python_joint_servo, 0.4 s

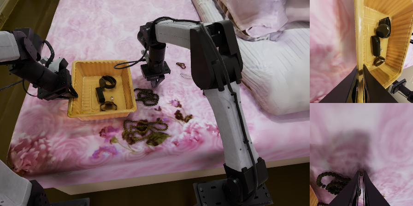R joints 21 139 116 -67 0 10, 435 -85 13, -1 0 -100, 18 -98 0, 11. L joints 4 100 67 -47 23 -5, 346 206 79, 18 -39 -90, 7 -91 40, 11. Camera -69 21 561, 59 -14 -79, -14 -99 7
right.servo_j([0.364, 2.432, 2.016, -1.166, 0.003, 0.179])
right.gripper.move(0.011)
left.servo_j([0.064, 1.744, 1.166, -0.821, 0.407, -0.080])
left.gripper.move(0.011)

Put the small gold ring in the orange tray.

right.servo_j([0.390, 2.166, 1.976, -1.175, 0.016, 0.249])
right.gripper.move(0.007)
left.gripper.move(0.007)
